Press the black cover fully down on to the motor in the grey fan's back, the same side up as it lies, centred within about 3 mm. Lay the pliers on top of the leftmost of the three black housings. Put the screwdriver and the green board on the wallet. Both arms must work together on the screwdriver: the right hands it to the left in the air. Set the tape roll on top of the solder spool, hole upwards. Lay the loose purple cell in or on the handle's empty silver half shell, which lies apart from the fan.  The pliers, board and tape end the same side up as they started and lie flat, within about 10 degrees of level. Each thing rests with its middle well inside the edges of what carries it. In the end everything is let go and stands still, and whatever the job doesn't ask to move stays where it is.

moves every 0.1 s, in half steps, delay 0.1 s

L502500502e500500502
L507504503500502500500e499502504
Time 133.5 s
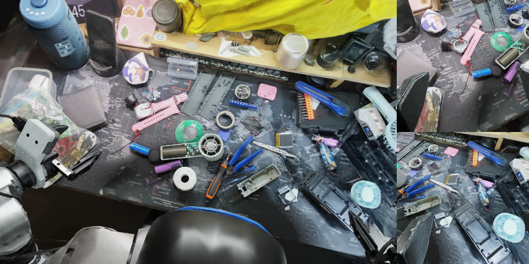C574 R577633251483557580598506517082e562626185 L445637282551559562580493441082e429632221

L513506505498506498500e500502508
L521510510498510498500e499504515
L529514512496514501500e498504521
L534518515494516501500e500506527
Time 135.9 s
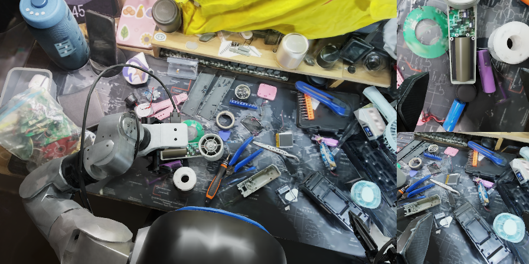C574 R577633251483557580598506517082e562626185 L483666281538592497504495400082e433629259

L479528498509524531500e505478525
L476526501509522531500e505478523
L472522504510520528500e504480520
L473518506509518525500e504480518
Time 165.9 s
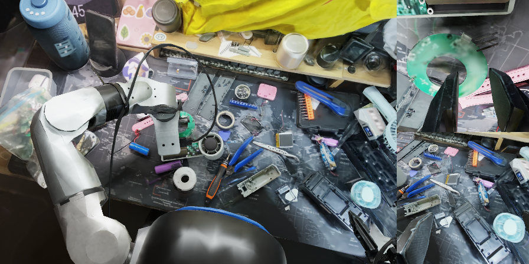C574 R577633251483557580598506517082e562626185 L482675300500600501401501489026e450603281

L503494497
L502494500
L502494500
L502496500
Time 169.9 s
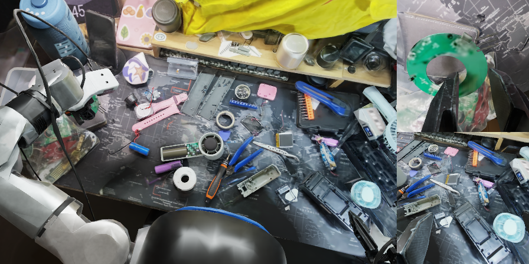C574 R577633251483557580598506517082e562626185 L436660303493600501557505418025e432594266

hold
L498518502e504508507
L497562507e510528520
L498598509e518546529
L504590509e518546525
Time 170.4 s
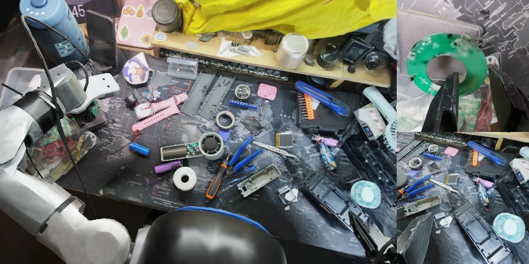C574 R577633251483557580598506517082e562626185 L435667302490599499556505417025e433596268

L504544511505498497490e509524512
L502512508
L503498505
L505498503
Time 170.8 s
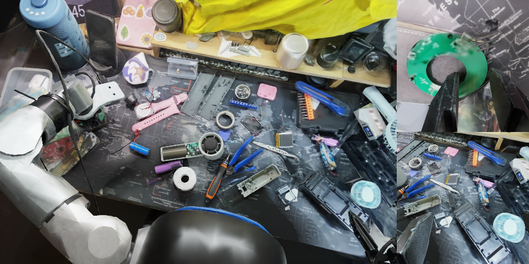C574 R577633251483557580598506517082e562626185 L435676303490600500556506417025e434601270

L504498501
L504500501
hold
hold
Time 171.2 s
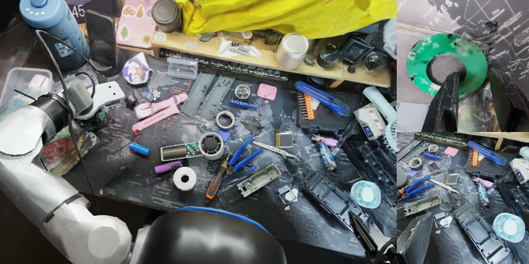C574 R577633251483557580598506517082e562626185 L435676303491600500556505418025e434601270

L500502500
L500504502
L500508500
L500510500
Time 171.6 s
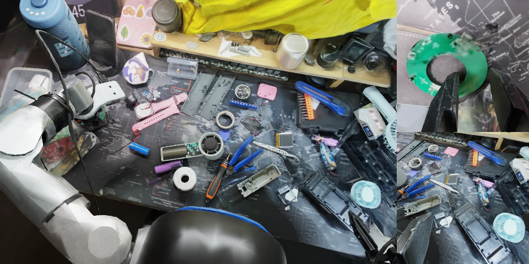C574 R577633251483557580598506517082e562626185 L435676304491600501556505418025e434602270

L500510498
L500510500
L500508498
L500504500
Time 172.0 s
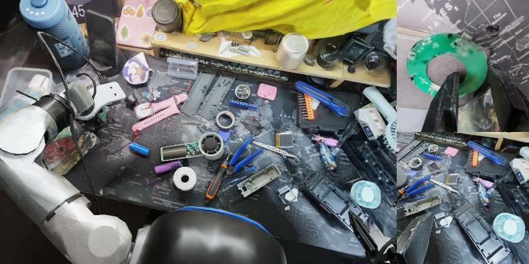C574 R577633251483557580598506517082e562626185 L435678304491600501557505418025e435602271

L500500500
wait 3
L500500500500500500520
L500500500500500500520
L500500500500500500517
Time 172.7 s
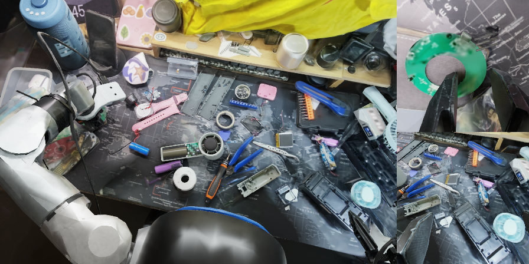C574 R577633251483557580598506517082e562626185 L436678303492600500557504418034e435602271

L495500505
L497500505
hold
hold
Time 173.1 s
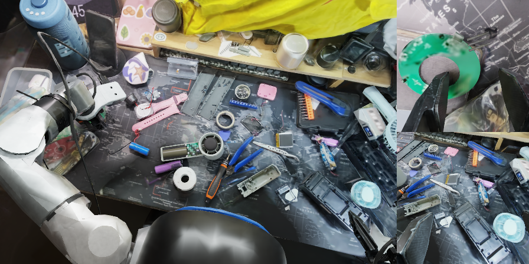C574 R577633251483557580598506517082e562626185 L436678303492600500557505418044e435602271

L498476498
L498450498
L489426496
L474418495
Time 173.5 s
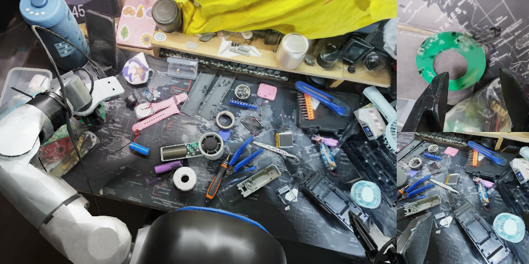C574 R577633251483557580598506517082e562626185 L435672305492600503557507418044e434599269

L464414495
L465414497
L476448495
L486480493
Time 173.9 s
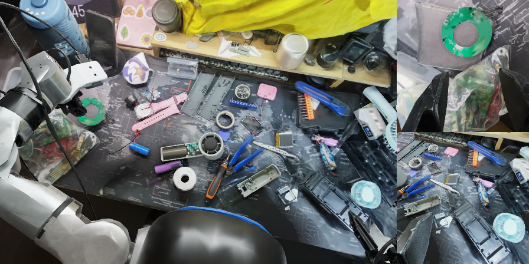C574 R577633251483557580598506517082e562626185 L430657306492600503557507418044e431593265

L496498493
hold
hold
hold
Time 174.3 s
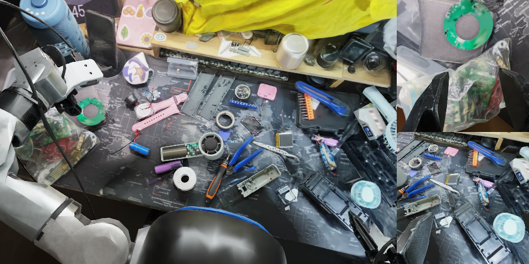C574 R577633251483557580598506517082e562626185 L429655306491600502557507418044e431593265

hold
hold
hold
R500500502e500502502
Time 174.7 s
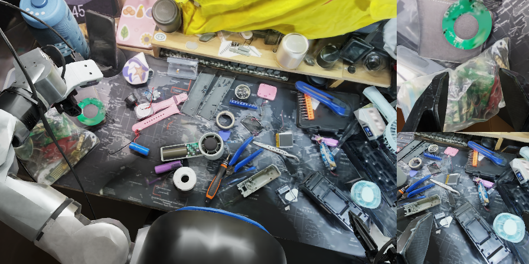C574 R577633251483557580598506517082e562626186 L429655305491600501557506418044e431593265

R498504509503500505500e501506506
R496508517504500511500e503512512
R493514526506500519500e504518520
R489518535507498523500e506524529
R483524545506496529500e506528536
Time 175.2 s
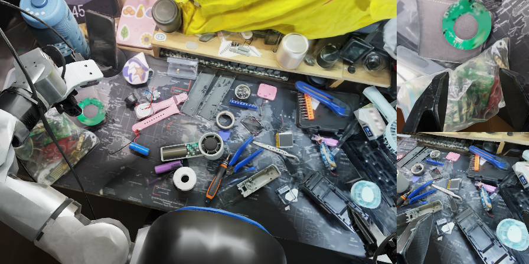C574 R576634255479553582598511517082e562628188 L429655305491600501557506418044e431593265

R475530554507494533500e507530543
R466534562506490538500e507532552
R452536572503486540500e505534560
R437534579501482541500e507530570
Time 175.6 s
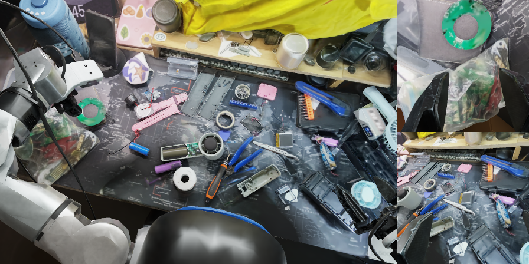C574 R573638265467543584593529521082e563633196 L429655305491600501557506418044e431593265

R424536584496478540500e504528577
R408534585491470537500e503524581
R393532584489464533500e501516590
R380532579483460526500e497510593
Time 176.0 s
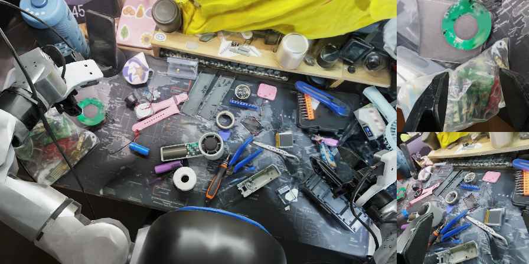C574 R561643280448535578581548532082e564638210 L429655305492600501557506418044e431593265

R368530571481458518500e492504596
R360526563480454510500e490496598
R355526549478452503500e486488599
R358528536478450490500e484478597
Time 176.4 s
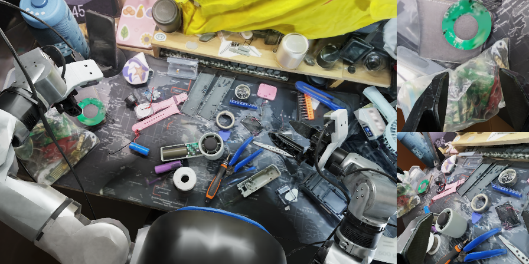C574 R540648294429536560567560544082e563639227 L429655305492600501557506418044e431593265

R365530521477450480500e479470594
R379534509480452472500e477464591
R398536501482456463500e471458584
R418538497485460456500e470452578
